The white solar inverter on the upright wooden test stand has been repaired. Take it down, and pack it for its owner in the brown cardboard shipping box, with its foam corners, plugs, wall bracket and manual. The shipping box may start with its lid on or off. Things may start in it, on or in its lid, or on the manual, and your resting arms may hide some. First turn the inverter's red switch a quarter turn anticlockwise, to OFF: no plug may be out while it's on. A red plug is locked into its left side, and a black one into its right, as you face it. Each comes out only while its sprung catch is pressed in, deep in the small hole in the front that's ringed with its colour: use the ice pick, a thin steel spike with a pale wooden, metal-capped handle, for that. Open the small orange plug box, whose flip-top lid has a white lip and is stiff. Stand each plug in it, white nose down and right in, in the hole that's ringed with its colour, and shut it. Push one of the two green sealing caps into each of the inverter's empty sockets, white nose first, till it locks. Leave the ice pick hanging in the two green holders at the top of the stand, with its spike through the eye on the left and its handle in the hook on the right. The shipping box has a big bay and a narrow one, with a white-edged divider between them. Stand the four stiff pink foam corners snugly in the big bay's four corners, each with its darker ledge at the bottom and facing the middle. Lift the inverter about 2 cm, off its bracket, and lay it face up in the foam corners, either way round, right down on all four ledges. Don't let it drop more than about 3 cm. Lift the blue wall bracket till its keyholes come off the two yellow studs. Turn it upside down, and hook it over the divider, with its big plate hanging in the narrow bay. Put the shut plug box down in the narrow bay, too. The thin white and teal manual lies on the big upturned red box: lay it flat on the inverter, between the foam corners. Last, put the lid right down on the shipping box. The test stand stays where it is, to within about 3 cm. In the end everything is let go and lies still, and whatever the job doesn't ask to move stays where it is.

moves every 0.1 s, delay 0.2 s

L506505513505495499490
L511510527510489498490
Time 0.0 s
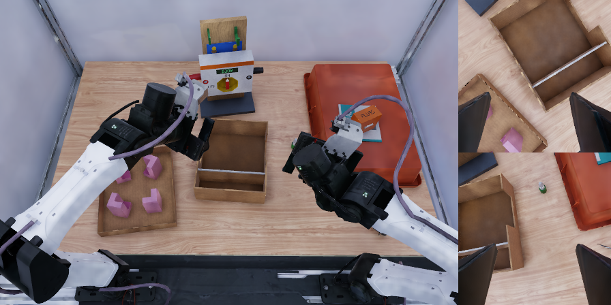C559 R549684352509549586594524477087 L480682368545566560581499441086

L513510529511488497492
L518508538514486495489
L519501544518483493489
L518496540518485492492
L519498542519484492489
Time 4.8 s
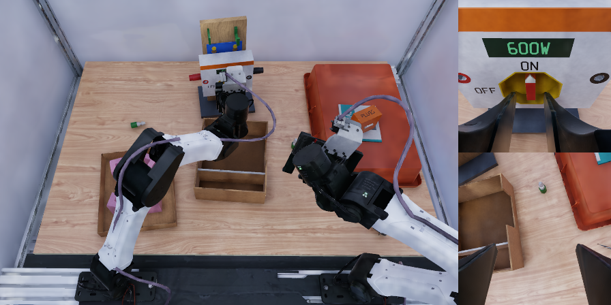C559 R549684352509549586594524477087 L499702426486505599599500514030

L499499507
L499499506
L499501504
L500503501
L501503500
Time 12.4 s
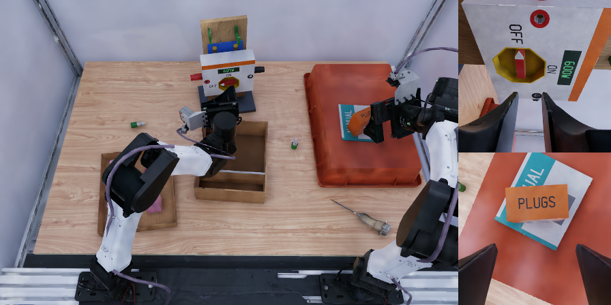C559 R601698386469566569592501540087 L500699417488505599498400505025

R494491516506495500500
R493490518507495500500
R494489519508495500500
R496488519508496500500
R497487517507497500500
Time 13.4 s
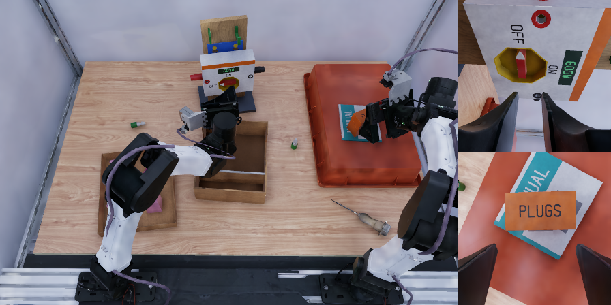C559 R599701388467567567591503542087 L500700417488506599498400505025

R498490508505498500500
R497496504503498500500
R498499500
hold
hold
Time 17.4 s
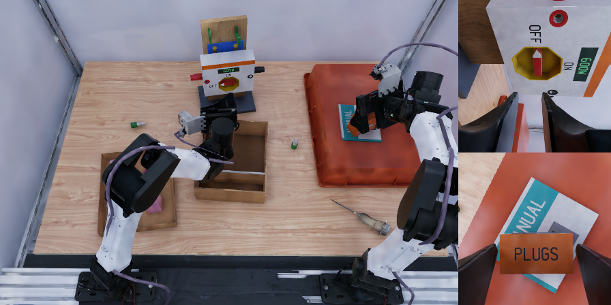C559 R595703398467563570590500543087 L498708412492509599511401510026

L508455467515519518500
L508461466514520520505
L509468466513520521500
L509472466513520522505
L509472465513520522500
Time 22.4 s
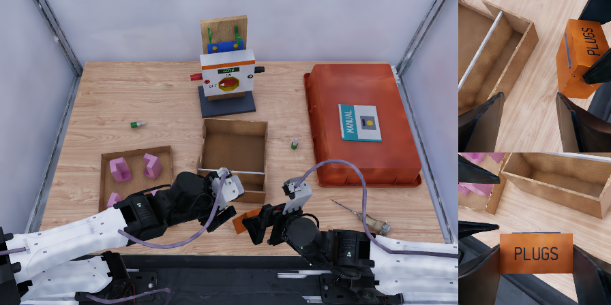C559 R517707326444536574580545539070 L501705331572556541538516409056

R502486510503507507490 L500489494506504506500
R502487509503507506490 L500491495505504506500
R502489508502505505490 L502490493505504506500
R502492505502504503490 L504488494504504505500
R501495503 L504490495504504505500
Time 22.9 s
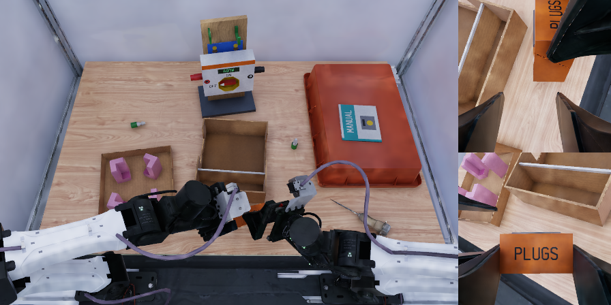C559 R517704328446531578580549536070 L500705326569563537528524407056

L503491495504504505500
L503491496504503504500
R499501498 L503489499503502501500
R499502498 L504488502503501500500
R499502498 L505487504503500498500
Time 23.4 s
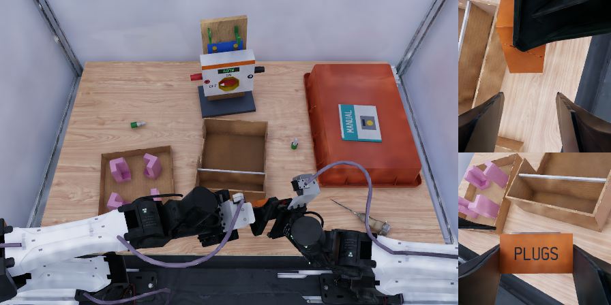C559 R518703329447529580579550534070 L500706323566567534521528406056

R499502499 L505487504503500498500
L506486504502500497500
L506488503502500497500
L504492502
L501498501
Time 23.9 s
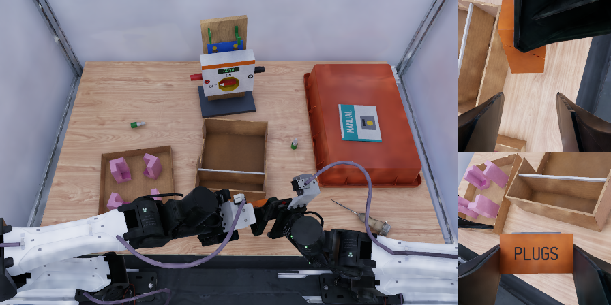C559 R518703329448529580580550534070 L501704324567566535521529407056

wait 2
L506503502
L511508505
L515510506
L516509507500499498500
L514505507501499496500
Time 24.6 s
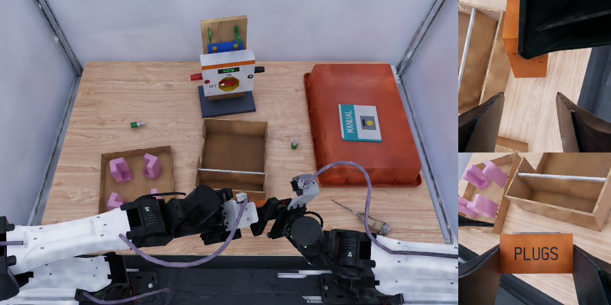C559 R518703329448529580580550534070 L502706324565567535520529407056

L511501506501499496500
L509501505501499496500
L508504505500499497500
L508506505
L508507506
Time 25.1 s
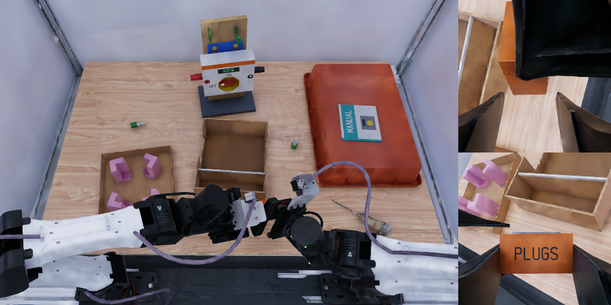C559 R518703329447529580580550534070 L506707326567566536521530407056

L507507505
L505505503500499498460
L503503503500499498460
L501502502500499498460
L501502502499499498462
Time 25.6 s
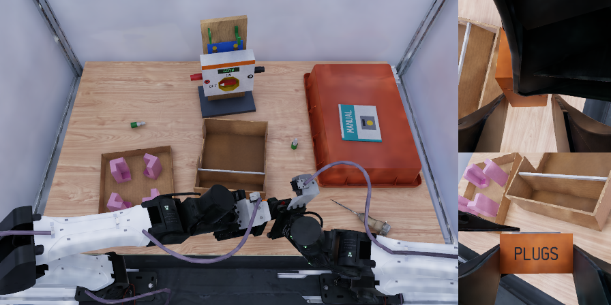C559 R518703329447530580580550534070 L508709327566565536521530407038

L501502501499500498462
L501502501499500498462
L501502501
L501502502
L500502501
hold
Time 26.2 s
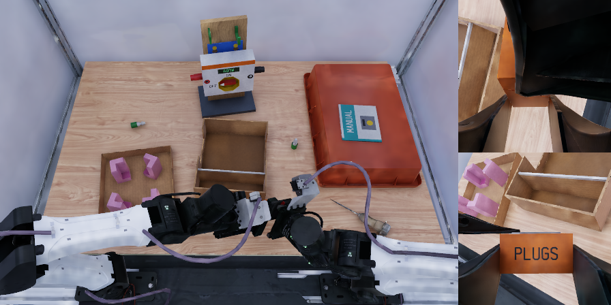C559 R518703329447530580580549534070 L508709327567565536521530407038

hold
R499498499
R499498499
R499498500
R500497501493496499490 L498500503506503502490
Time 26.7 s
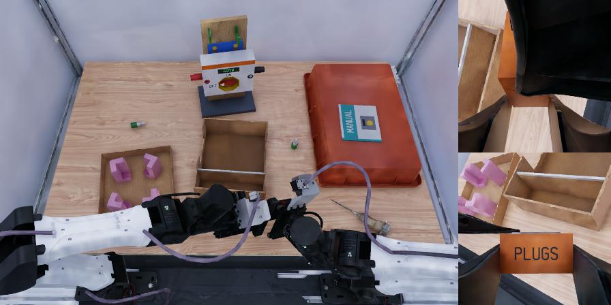C559 R518704329448530580580549534070 L509709327568564536521529407038

R500497502487492496490 L497500505513506505490
R500496501481489493490 L496499507518510508490
R499494500479487492490 L496497508522512509490
R499495498477486492490 L495497509524513510490
R498496497476485492490 L495497507525514511490
R498495496476485492490 L496496506525514511490
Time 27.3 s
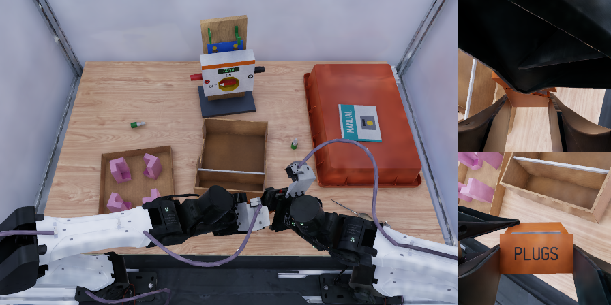C559 R518703331443549566581548534070 L508710330567562540511545411038

R499494496477485493490 L496494506525514511490
R499494495477486493490 L497493506525515511490
R500494495477486493490 L498492506526515511490
R500494495477486493490 L499491506526515511490
R500494495476485493490 L499491506526515511490
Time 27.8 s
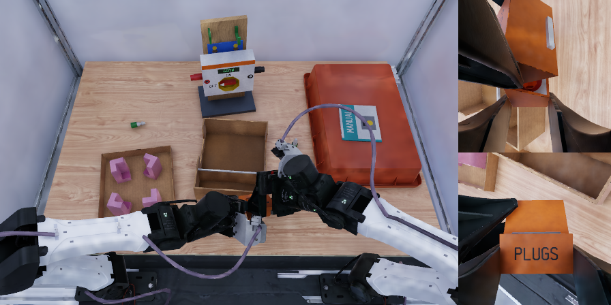C559 R518703332441571539581548534070 L507710333567559545492566426038

R500494494476485493490 L500490505526515511490
R501494494476486492490 L502489504526515511490
R502494494476486492490 L503489503526516511490
R503494493475486492490 L504488502526516511490
R504495492481490495490 L505490499519513509490
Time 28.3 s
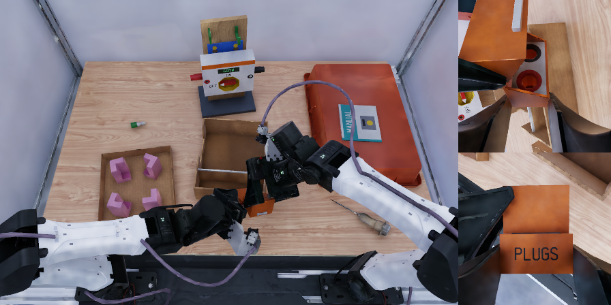C559 R517702334446584509581548534070 L505708337567554551474582449038

R505495490487494497490 L505491497513510506490
R506494490493498499490 L506492495507508503490
R505494490495499499490 L506492494505506501490
R505495490495499499490 L505494494503505501490
R505495491495499499490 L505494494502504500490
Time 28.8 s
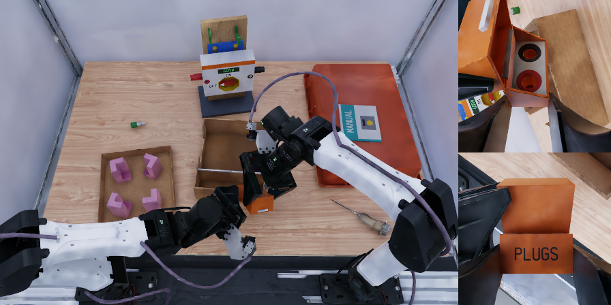C559 R517702334450586495580549534070 L505707338567551553464586463038

R504495491496499500490 L504495495502503500490
R503496493497499500490 L503496496
R502497495 L501497498
R501497497 L500497499
R500498499 L500498500
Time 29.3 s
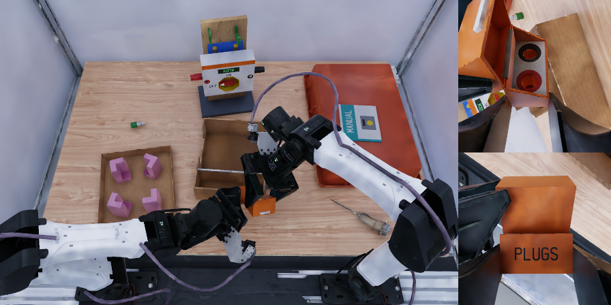C559 R518702332451587492581549532070 L507706337569551552461586468038

R500498499
R500498499
L499498501
hold
hold
hold
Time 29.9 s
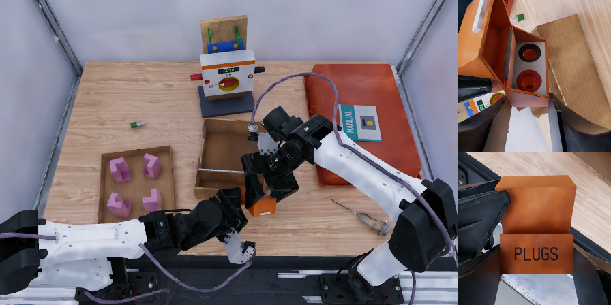C559 R518702332451587491581549532070 L507706336569551552461586468038

hold
hold
R500499500500500500518
R500499500500500500518
R500499500500500500517
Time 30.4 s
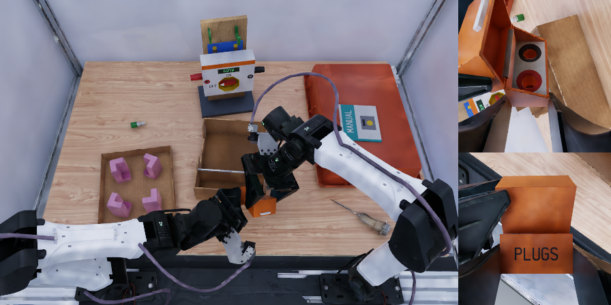C559 R518701332451587491581549533070 L507706336569551551461586467038

R500502502
R501505503500501497500
R501506503500502497500
R501506503500502497500
R507496504500502497500
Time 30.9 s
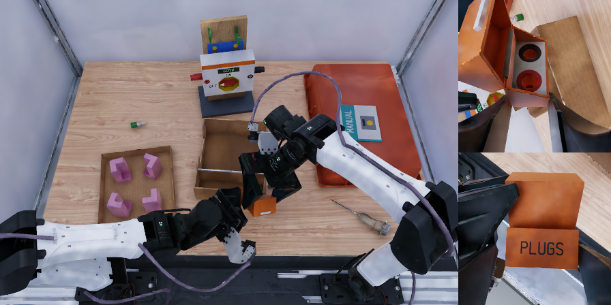C559 R518699331448585490578552534086 L507706336569551552463586466038

R513486504500501497500
R518475505
R522471504
R531481507503501496500
R539492510506501494500
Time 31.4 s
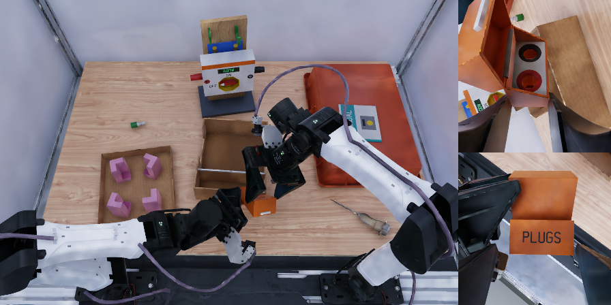C559 R521693334448585493579551533086 L507706336569551552462586466038

R538500509507501494500
R541500513510501493500 L503498499494500496490
R542501514512501493500 L506496498488500493490
R538503513510501494500 L507495497486500492490
R526505507507500495500 L508499495480500490490
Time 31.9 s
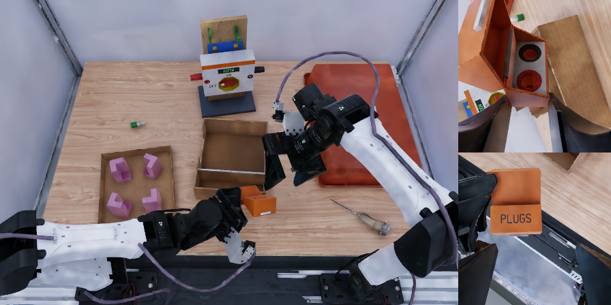C559 R533689340452588504583544534086 L507705336570550551463586465038

R514508499503498496500 L509504492476501489490
R507510495500497497500 L510510490473501488490
R505510495498498497500 L512511488471501487490
R504509495498498498500 L514513487470502486490
R503508495498499498500 L516514487469502485490
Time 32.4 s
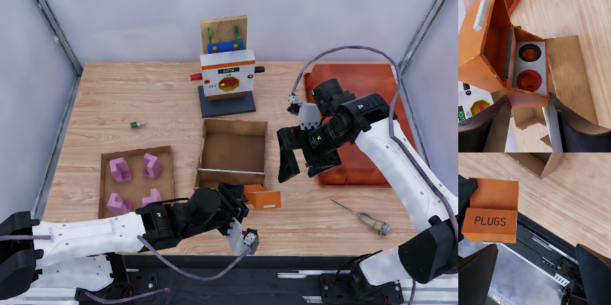C559 R539688343454588511585539536086 L510704336576551540475581447038

R503507495 L517513487470502484490
R502505497 L518511487470502483490
R501501499 L518512486470503483490
L516516485470503483490
L514520484470503484490
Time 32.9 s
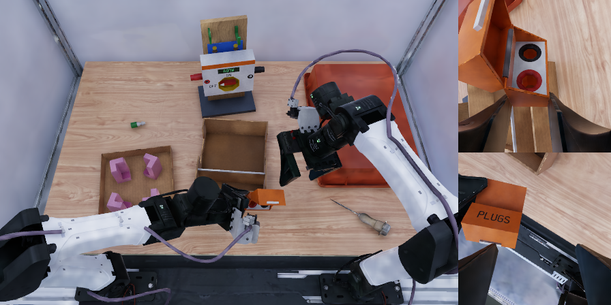C559 R540690342456589508585538536086 L514707334584548525487563424038

L513524482469503484490
L513523483469503484490
L513521484470503483490
L512520484470503483490
L512519484471504482490
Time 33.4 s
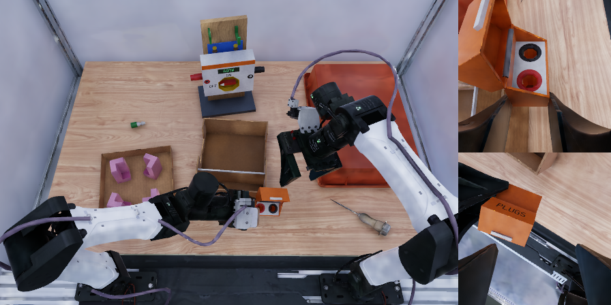C559 R540690342456589509585538536086 L519715332591539512497537407038

L511519484474504483490
L509517485478504485490
L506513486482503486490
L503504489487503488490
L500502491492503491490
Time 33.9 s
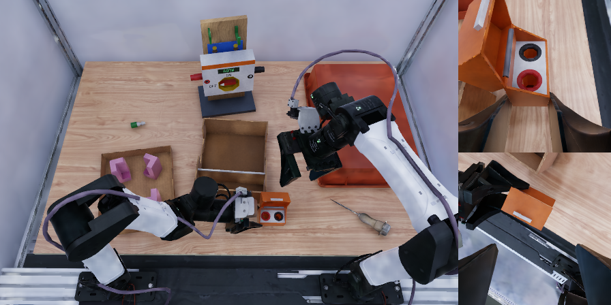C559 R540690342456589509585538536086 L524726330596528503500509400038

L498503492495503494490
L496507491496503496490
L494513491496502499490
L492515491496502500490
L492515491496502500490
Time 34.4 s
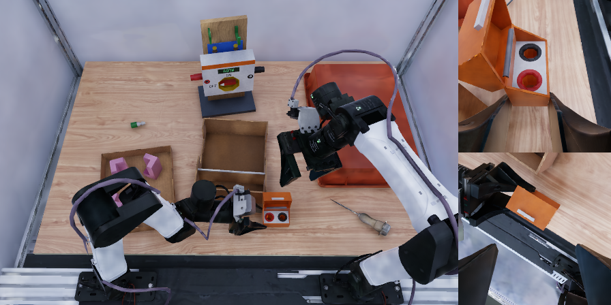C559 R540690342456589509585538536086 L526726330598520501500505400038

L492515491496502500490
L492513491496502501490
L492510491496502501490
L492506492497502501490
L492507492497502501490
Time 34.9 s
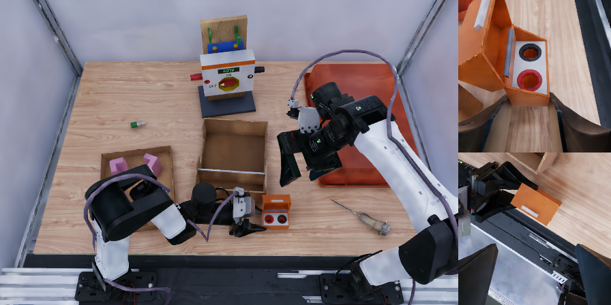C559 R540690342456589509585538536086 L526729330598520501500505400038

L492507491496502501490
L492507491496502501490
L492507492497502501490
L495505495
L498503498
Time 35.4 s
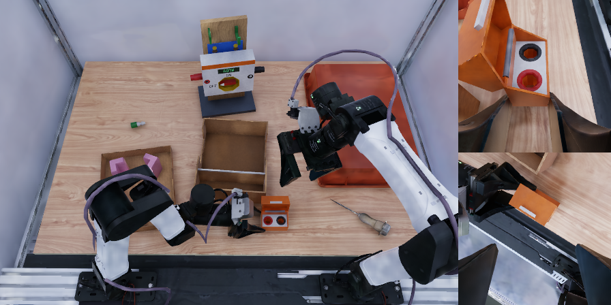C559 R540690342456589509585538536086 L524730328598520500499503400038

hold
hold
hold
hold
R507503498498508500500 L500506500499499501490
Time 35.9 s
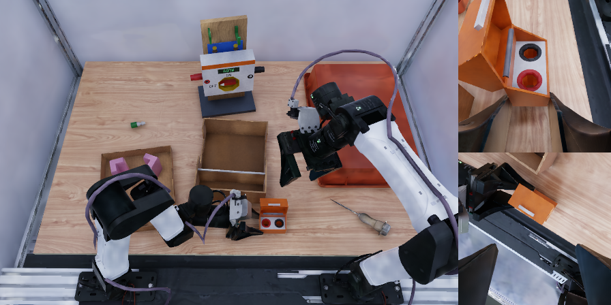C559 R540690342456589509585538536086 L524730328598520499498502400038

R515507496496516500500 L500511500498498501490
R522511494494523501500 L500514500498498501490
R526515492492527500500 L500513500
R525516495492528500495 L501505501500498500521
R524517497492528500495 L501500502501498499521
R524519497492528501494 L492497501500498500520
R525519496493528501500 L482496501
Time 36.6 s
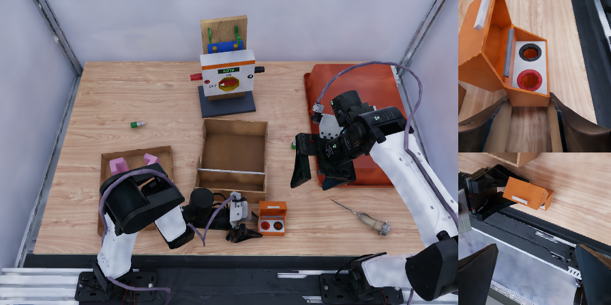C559 R549693339459590514591541506082 L524734328598520499499500400055

R523518496493527500500 L470491500499498502500
R522516497494526500500 L463480501
R517515499495520500500 L470478500
R519516498494521500495 L481488497
R521517497493523500495 L491504493498503505500
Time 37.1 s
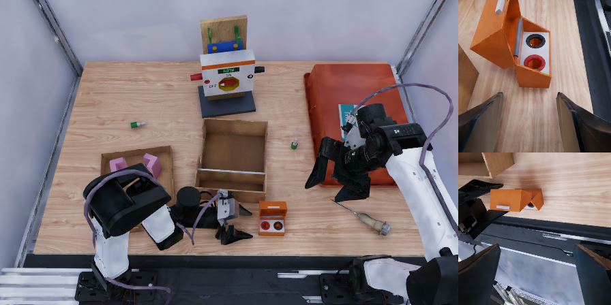C559 R557697337463591519587541474080 L514728329598517503503501400057

R524519495492526500494 L495514492496503507500
R525520494492528500500 L495513494497502506500
R525520493491528500500 L496509496498501505500
R525520493491528500500 L497507497499501504500
R526520493491528500500 L497506497499500503500
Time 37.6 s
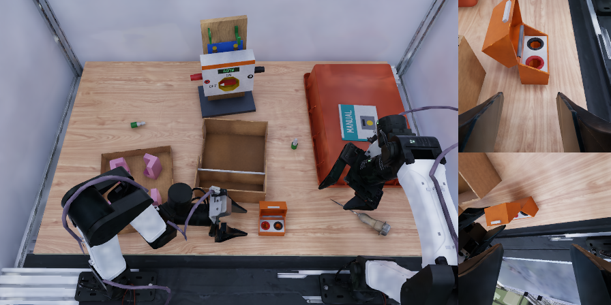C559 R566700335468592522574539446074 L513727328598518500500500400057

R526520492490527500500 L498503498
R525520491490527500494 L499502499
R525520490490527501494
R524521488489527501493
R524521488489528501500
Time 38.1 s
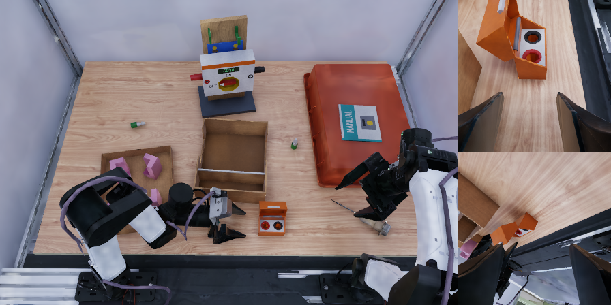C559 R575705334475594524551534421068 L512729328598521500500499400057

R524520487489527501500
R524521487489527501500
R524520487489527501500
R523521486489527501500
R523521487489527501494
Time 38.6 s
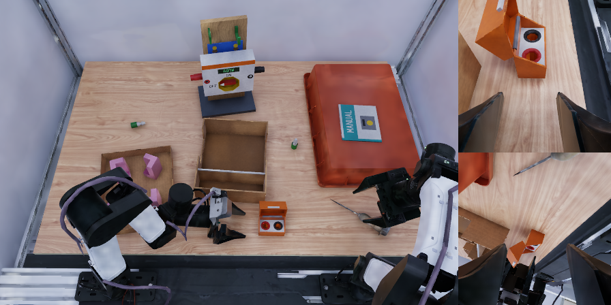C559 R585709331481595523520527406066 L512729328598521500500499400057

R523522486488528502494
R524522487488528502494
R524522488488528502500
R524523488488528502500
R523522487489528502500
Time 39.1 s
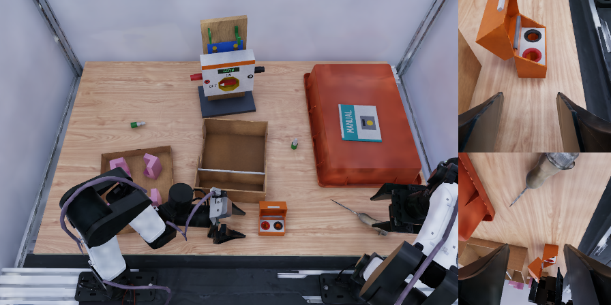C559 R594713328487597519486517402059 L512729328598521500500499400057

R524523487489528502500
R523523486489528502500
R523523487488528502500
R521523487489526502500
R515520489490520502500
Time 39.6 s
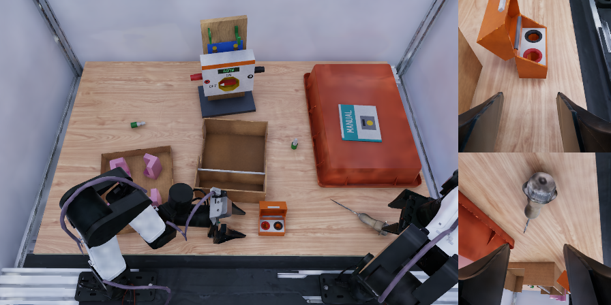C559 R603717326491599514454508411059 L512729328598521500501500400057

R508521490492513501500
R501522492494508501500
R499523492495505501500
R498523493495504502500
R499521494496503501500
